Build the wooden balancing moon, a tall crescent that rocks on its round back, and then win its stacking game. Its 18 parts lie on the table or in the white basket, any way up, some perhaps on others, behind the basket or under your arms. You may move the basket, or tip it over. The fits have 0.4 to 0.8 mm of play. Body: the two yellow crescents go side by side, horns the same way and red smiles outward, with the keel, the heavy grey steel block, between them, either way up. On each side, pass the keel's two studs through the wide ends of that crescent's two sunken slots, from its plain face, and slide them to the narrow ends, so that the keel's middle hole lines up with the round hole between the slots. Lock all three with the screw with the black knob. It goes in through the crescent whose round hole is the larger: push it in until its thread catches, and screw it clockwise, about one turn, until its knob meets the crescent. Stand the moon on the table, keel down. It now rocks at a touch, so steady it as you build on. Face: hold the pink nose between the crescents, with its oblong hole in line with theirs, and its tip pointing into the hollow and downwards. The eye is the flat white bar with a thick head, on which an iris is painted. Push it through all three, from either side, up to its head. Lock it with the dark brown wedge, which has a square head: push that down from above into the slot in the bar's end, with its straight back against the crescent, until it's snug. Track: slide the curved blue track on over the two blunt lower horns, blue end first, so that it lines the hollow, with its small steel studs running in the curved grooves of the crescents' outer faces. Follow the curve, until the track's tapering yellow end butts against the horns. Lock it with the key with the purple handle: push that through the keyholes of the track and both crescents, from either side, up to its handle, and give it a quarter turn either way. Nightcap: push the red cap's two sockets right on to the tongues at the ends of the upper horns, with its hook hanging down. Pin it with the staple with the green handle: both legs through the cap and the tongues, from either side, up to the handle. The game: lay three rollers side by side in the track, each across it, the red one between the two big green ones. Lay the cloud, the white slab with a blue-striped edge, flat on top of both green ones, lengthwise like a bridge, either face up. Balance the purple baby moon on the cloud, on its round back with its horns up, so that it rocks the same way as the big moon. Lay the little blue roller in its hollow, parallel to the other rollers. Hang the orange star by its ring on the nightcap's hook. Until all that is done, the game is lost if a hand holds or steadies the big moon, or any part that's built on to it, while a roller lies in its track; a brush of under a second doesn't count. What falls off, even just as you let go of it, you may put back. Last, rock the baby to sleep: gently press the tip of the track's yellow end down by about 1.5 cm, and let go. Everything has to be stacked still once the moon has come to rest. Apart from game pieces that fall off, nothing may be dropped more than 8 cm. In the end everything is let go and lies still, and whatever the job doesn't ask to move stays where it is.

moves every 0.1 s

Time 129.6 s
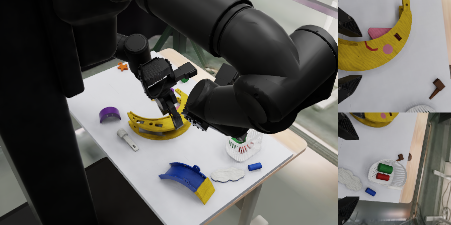C543 R544684426534582546580500440107e539571339 L505715466522596515553501415080e419632495

L499482498
L495469497
L492461496
L497475497
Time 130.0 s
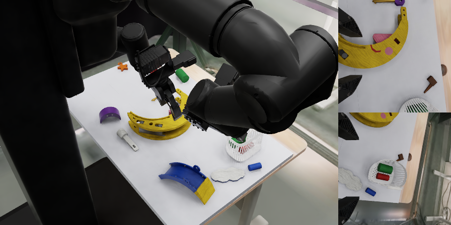C543 R544684426534582546580500440107e539571339 L504703465522596515553501415080e417632496

L499493498
L498501501
hold
hold
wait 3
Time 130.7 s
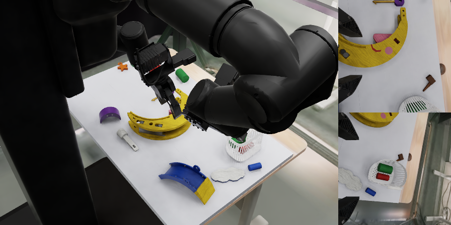C543 R544684426534582546580500440107e538571339 L503702465522596515553501415080e416632496

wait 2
R490504503498495500500 L492496512501500498506
R480507506496490500500 L484493525501501496506
R476507510496488500500 L480493531502502496500
R477507511496488500500 L481492531502502496507
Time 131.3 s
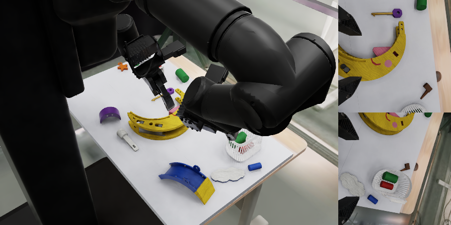C543 R536687428528585545588497452107e538575340 L497699474527595516551500414085e407629503

R477507511497488500500 L482491529502502496506
R478506512497488500500 L481491531503502496500e470486516
R486504507498493500500 L489495518e480493505
R486503508498493500500 L488496517501501498505
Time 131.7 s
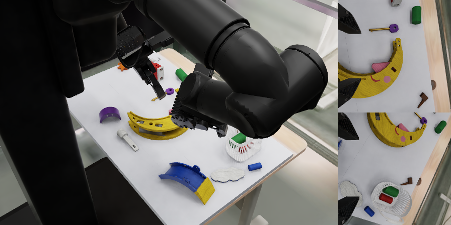C543 R528690431522587545594495465107e537580341 L491697484532593518549500413091e397624510

R480507507496490500500 L485493523501501497505
R476507510496488500500 L480492532503501496500
R476507510496488500500 L481491530502502496507
R476507511496488500500 L480492530502502497506
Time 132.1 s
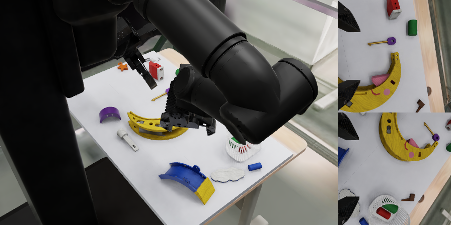C543 R519694433515590541598492482107e536587344 L484693495538591519547500412097e387616519

R476507511496488500500 L481492531502502496505
R485503508499493500500 L488495518502501498500
R485504507499493500500 L487495518502501498506e484482508
R480507506496490500500 L485493523501502496505
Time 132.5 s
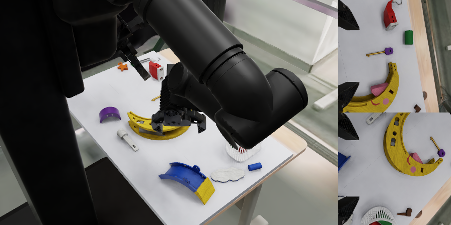C543 R511696436510592539600492495107e535594347 L478691505542588520545499411102e380605525

R475508510496488500500 L479493532503501497500
R477507511496488500500 L480492530503502497500
R476508510496488500500 L480492529502502496500
R476508511496488500500 L479492530502502497500
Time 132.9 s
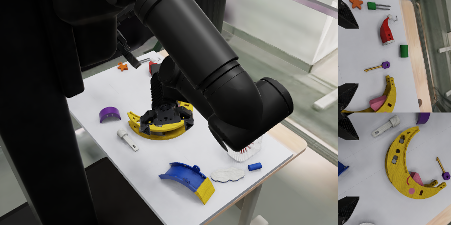C543 R502700439503594534599492513107e534603354 L470687517548585522543499409105e373589533

R486505506498493500500e493516511 L486497517
R486504507498493500500e493515512 L487496517502501498500
R480507506496490500500 L484494524502502496500
R475507511496489500500 L477494531502502497500
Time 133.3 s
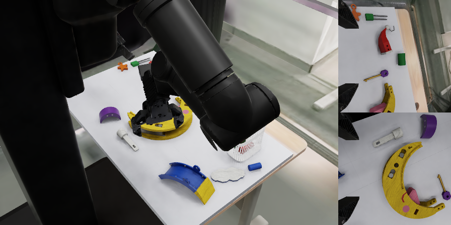C543 R494702441499596529596493526107e531611362 L465684526553582523540499409105e373577539

R473509511495486499500 L485498519
R468511512494484500500 L492502506
R478507510497489500500 L499501499
R481506510497490500500
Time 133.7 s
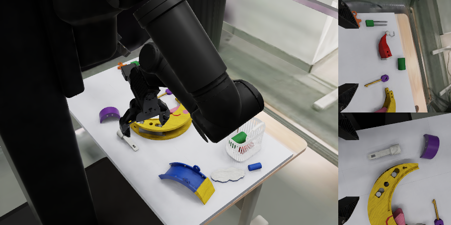C543 R483706445495597522590495544107e528618374 L462684529553582523540500408105e373571541

R479509507495488499500e501510537
R478507510496489500500e502508539
R491505506498493499500
R493504504499495499500
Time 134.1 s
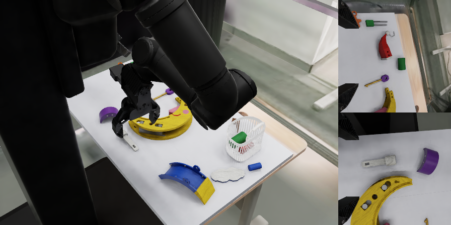C543 R477708447493598517584497554107e528621385 L462684529553582523540500408105e373571541

R490504502498494500500
R489504504498494500500e504500524
R493503504498495499500e506498524
R496503504499496499500
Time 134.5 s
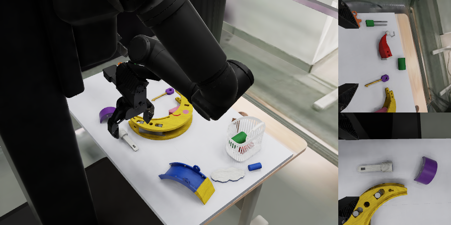C543 R472710448491599513579499561107e529622394 L462684529553582523540500408105e373571541

R496503504499496499500
R494503502499496500500
R494502503499497500500e506495520
R496502502499498499500e508494520
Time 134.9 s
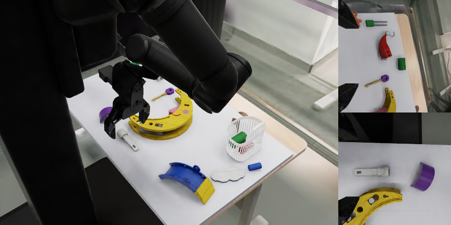C543 R469711449490599511577500564107e529621399 L462684529553582523540500408105e373571541

R502502503
R502501501
hold
hold
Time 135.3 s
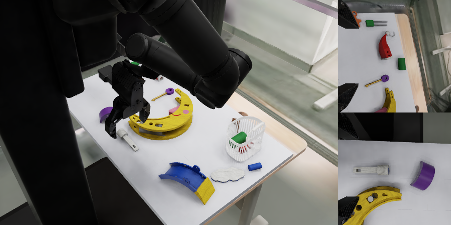C543 R470711450492599511576500565107e530620402 L462684529553582523540500408105e373571541

hold
R500504500500500500476
R500507500500500500476
R500509500500499500460
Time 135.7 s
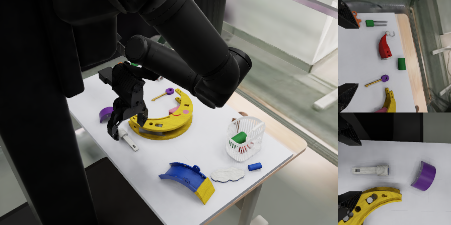C543 R469713450491599511576500565086e530620402 L462684529553582523540500408105e373571541

R500509500500499500467e507494511
R501508500500500500460e507494512
R504509501500500499467
R502510501500500499470
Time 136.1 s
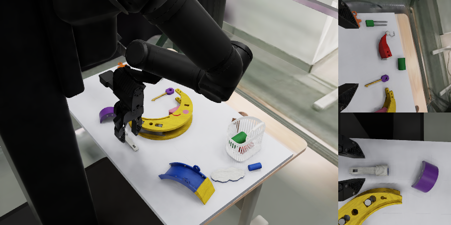C543 R469716450491599511576500565040e532619406 L462684529553582523540500408105e373571541

R500510501500499500482
R499511500500499500491
R501511501
R500508500
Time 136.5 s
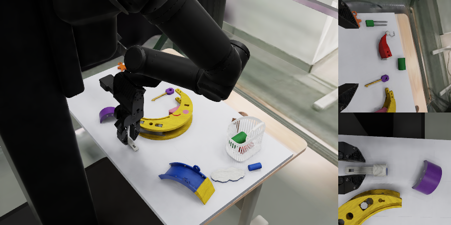C543 R469720450491599511576500565027e531619407 L462684529553582523540500408105e373571541

R500507500
R499507500
R499507500
R499508500
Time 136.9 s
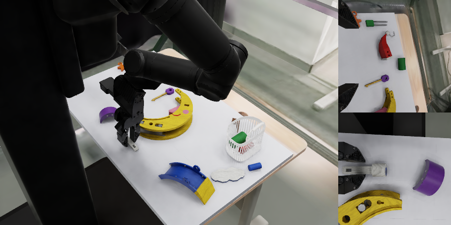C543 R469723451491599511576500565027e530619407 L462684529553582523540500408105e373571541

R499508500
R499504499
hold
hold
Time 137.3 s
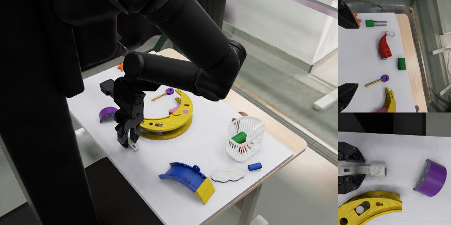C543 R469725451491599511576500565027e530620408 L462684529553582523540500408105e373571541

hold
R500500499500500500473
R500500500500500500473
R500501500500500500483
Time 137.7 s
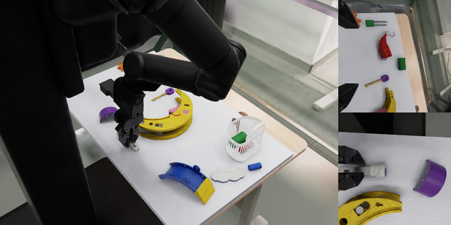C543 R469725451491599511576500565017e530620408 L462684529553582523540500408105e373571541

R500501500500500500484
R500500500500500500484
R500500500500500500484
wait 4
R500487500
R500473500
R504466504502501502490
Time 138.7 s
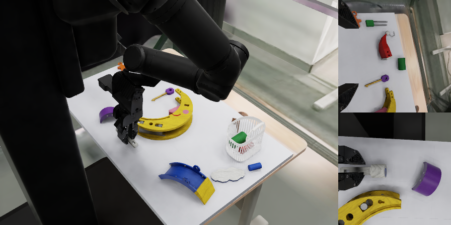C543 R468718450490599510575500566017e532619407 L462684529553582523540500408105e373571541

R508465507503501503490
R510477506
R516484513506501504490
R524485516510501507490
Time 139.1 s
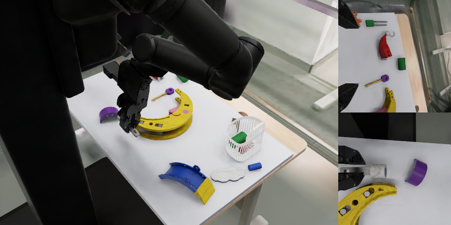C543 R472708454484597517576501565017e539614402 L462684529553582523540500408105e374571541

R525489512507501504490
R524490511507500504490 L507499490494500501500
R526488517510500507490 L515497479487500502500
R528492511508501505490 L518494483489500500500
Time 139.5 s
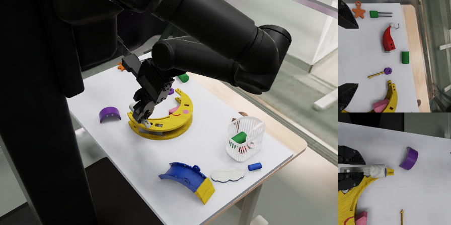C543 R481704460475592529576500565017e549603395 L465684524551585513540490409105e374573541

R527492511508501505490 L519493485490500500500
R527489515510501508490 L519495479486500501500
R527492512507502505490 L518494484489500499500
R528493511507502505490 L517495486490500500500
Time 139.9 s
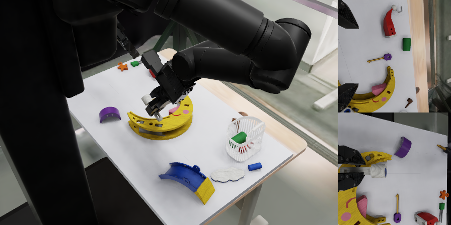C543 R489700466466585541577500564017e554596386 L471683516550587498540475412105e375577540

R527489517510501508490 L517496480487500502500
R528494512507502505490 L518494486490500500500
R527494512508501505490 L518495486490500500500
R528489517511501508490 L518496480486499501500
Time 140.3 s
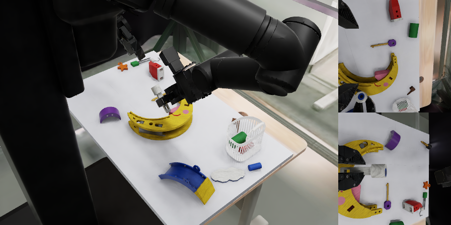C543 R498695473457574552577500564017e555592380 L477682507548586482541460418105e377584539

R528494512507502505490 L517495486489499500500
R515499505502501501490 L518495485489500501500
R504499502e497503495 L521495477484500502500
Re497503495 L516496487490499500500
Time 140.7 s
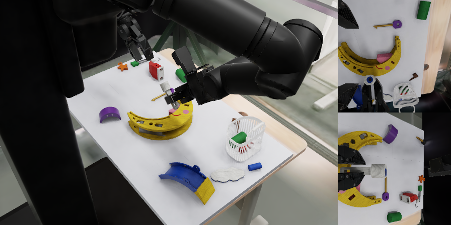C543 R503695475456571555578500563017e554592377 L484680499546582466542446427105e381594537

L514497490492499500500
L513497483489500501500
L515497484489500501500
L509499492494500501500
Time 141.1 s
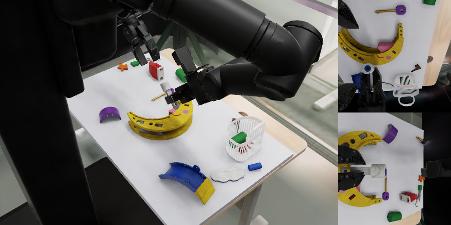C543 R503694475456571555578500563017e554592377 L489679493545577455543437435105e386600536

L507499494495500500500
L507498492494500501500
L507498492495500501500
L506499493496500500500e505509495
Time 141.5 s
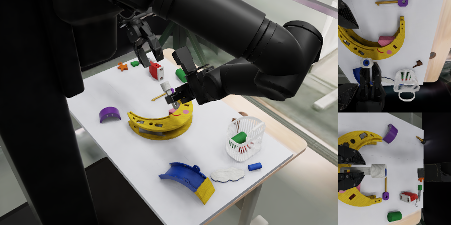C543 R504694475456571555578499563017e554592377 L491678490545574450543433439105e389603535

L504499494496500500500e504508495
L504499494496499501500
L504499494496499501500
L505499494496500500500
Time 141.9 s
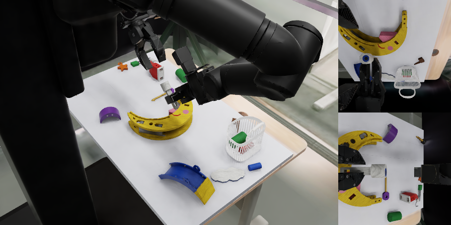C543 R504694475456571555578499563017e554592377 L493678488544572446544430443105e390605533

L503499497
hold
hold
hold
hold
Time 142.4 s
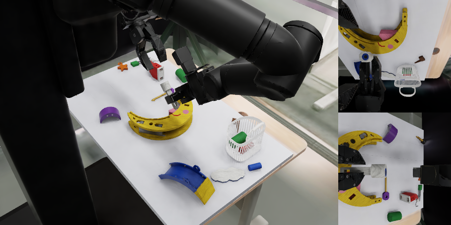C543 R504694475456571555578499563017e554592377 L494678487544571445544429444105e391606533

L502503497500500500478
L503506495500499500478
L504508493500499500460
L503509493500500500468
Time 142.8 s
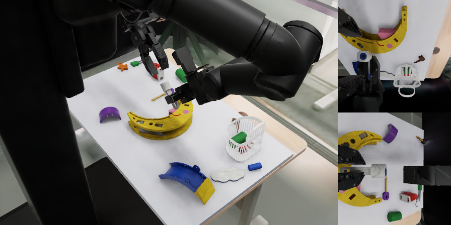C543 R504694475456571555578499563017e554592377 L495680485545571445544429445073e392608532

L504509493500500500467
L504508493500499500479
L505508493500499500488
L504509493
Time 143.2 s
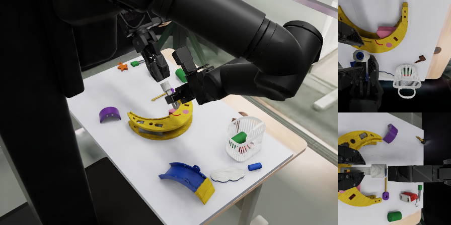C543 R504694475456571555578499563017e554592377 L497683483545570445544429445047e393611530

L503508494
L504506496
L504505497
L504505497
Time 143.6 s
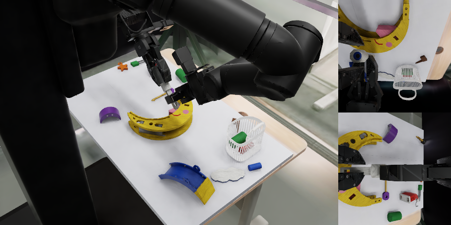C543 R504694475456571555578499563017e554592377 L498685481545570445544429445047e395613529

L503506496
L503506496
L502503498
hold
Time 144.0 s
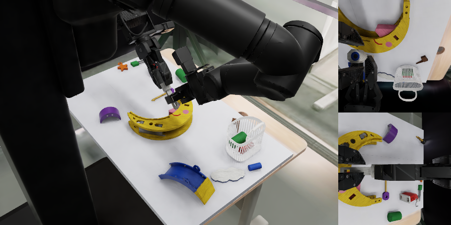C543 R504694475456571555578499563017e554592377 L499687479545570445544429445047e396614527

hold
hold
L501500500501500500460
L501500500500500500460
L500499499500500500464
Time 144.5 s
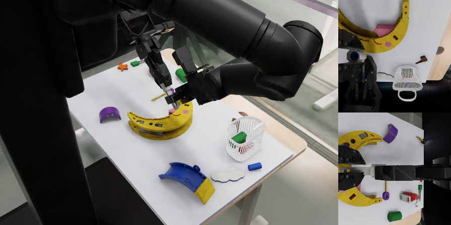C543 R504694475456571555578499563017e554592377 L499687480545571446544429445027e396614527

L500500500500500500473
L500500500500500500473
L500500500500500500473
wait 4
R499500500500500500519
R499500500500500500519
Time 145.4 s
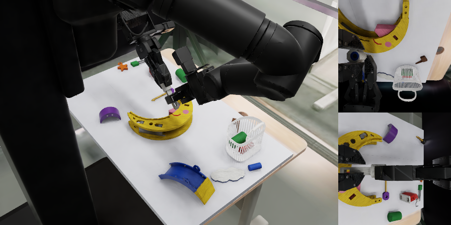C543 R503694475456571555578499563023e554592377 L499687480545571446544429445027e396614527

R500500500500500500516
R500500500500501500507
hold
hold
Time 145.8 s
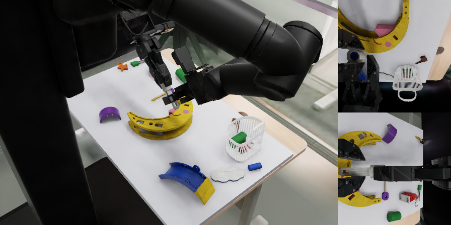C543 R503694475456571555578499563035e554592376 L499687480545571446544429445028e396614527

hold
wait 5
R505492494
R510484487
R520472478
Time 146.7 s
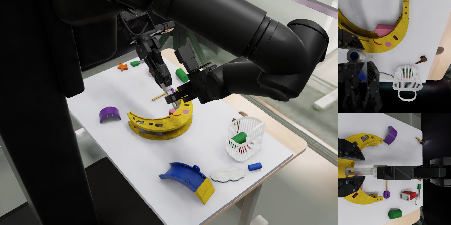C543 R506690471456571555578500562035e554588372 L499687480545571446544429445028e396614527

R524464471
R517476482
R506492495
hold
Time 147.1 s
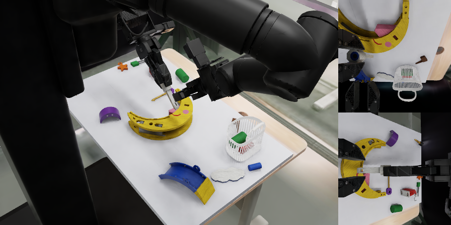C543 R511682465457571556579500562035e554581363 L499687480545571446544429445028e397614528

hold
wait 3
R507500493499507500509 L503501501505506501490
R514501485498514500509 L507502503510511502490
R515503479497518501517 L513500504512513502490
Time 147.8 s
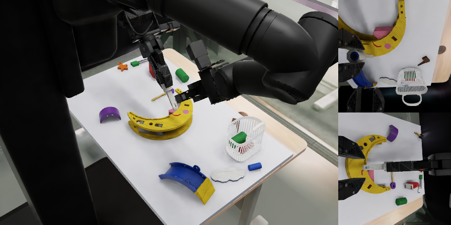C543 R514682463463571559584499554041e553579360 L500688480539575447541434437028e401615528

R513503479497518501513 L513501504512513502490
R513503478497517501518 L513499503511513502490
R513503478497517501512 L512500504512513502490
R513502479497518501517 L513500504512513502490
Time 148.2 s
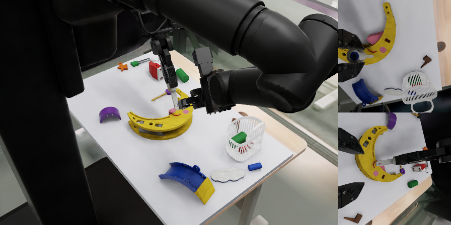C543 R521682455479573565595501530061e549576352 L504689482527586456530449419028e415616530

R512502480497518501512 L512500503511513502490
R513502479497517500518 L512500503511513502490
R513502479497517500513 L511501504512513502490
R513502479497518501518 L511501503512513503490
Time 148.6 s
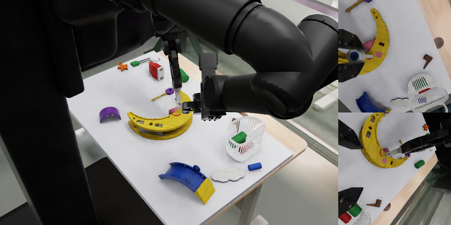C543 R529683446498576565600502501082e545572346 L509689484515594469513467406028e431615530

R512502479497518501512 L511500503511513503490
R513503479497517501517 L512500504511513502490
R512503479497517501513 L511501505512513502490
R513502479497518501515 L510501504512513503490
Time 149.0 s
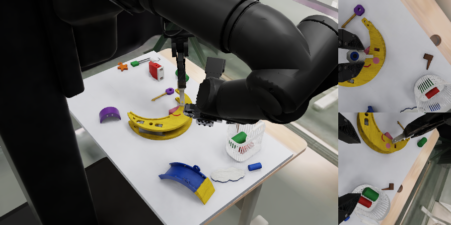C543 R535683438514578561597502475100e543570343 L513690485507598484495484401028e445612529

R512502479497517501510 L510501503512513503490e538481498
R507502488498510501506 L507501502507508502490e525482504
R505502489498509501500 L506500505507507501490
R508501488498511500500 L505501506508508502490
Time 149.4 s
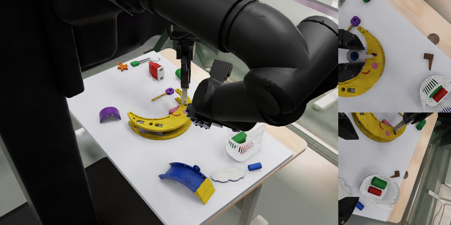C543 R540683433524580555591501458108e542570342 L516690486502600495483496402028e456606528

R507502487498510500500 L506501501507508502490
R503502492499506500500 L504501502504504501490e516485502
R503502493499505501500 L501500502e509485507
R503502493499505501500 L500499505
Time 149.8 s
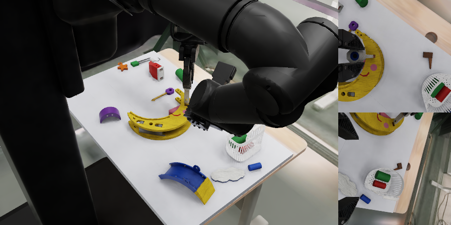C543 R542684430529581551586501449108e542570342 L517690486501600500477500403028e462602527

R505501493499506500500 L499500502
R504501493498506500500
R503501493499505500500 Le503492505
R502501494499505501500 Le504490506
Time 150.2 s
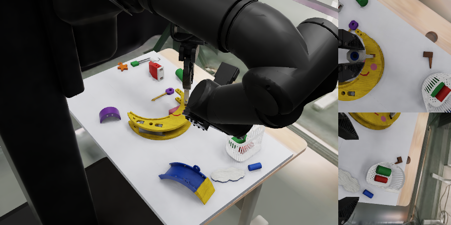C543 R544684427533581548582500442108e541570341 L517690486501600499477500403028e462601528

R502502494499504501500 L499500504
R501501498 L499500503
hold
R499501498
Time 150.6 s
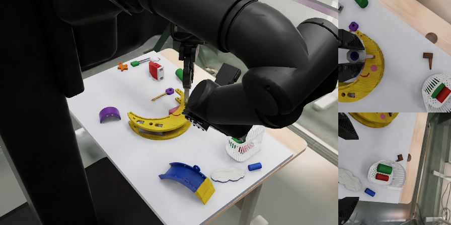C543 R544684426534582547580500440108e541570341 L517690487501600500477500403028e463599529

hold
hold
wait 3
L500503499
L500506499
